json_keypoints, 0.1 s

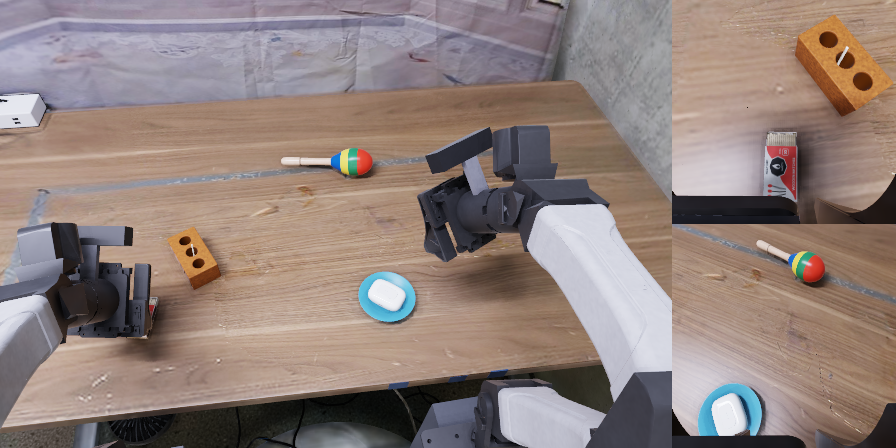R 267 -235 131, 62 30 -72, 42 -91 -1, 57. L 243 259 47, 54 -10 -83, -17 -99 1, 62. Camera -128 2 699, 62 -11 -78, -16 -99 1
{"right": {"points": [192.2, -270.7, 218.0, 250.8, -200.0, 131.7, 283.1, -269.5, 130.8]}, "left": {"points": [177.8, 271.6, 147.1, 236.1, 219.2, 47.4, 250.0, 299.7, 46.8]}}

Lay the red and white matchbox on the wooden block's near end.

{"right": {"points": [192.2, -270.7, 218.0, 250.9, -200.2, 131.7, 283.0, -269.3, 130.8]}, "left": {"points": [194.5, 269.9, 127.1, 254.0, 216.9, 28.6, 268.8, 297.2, 28.1]}}
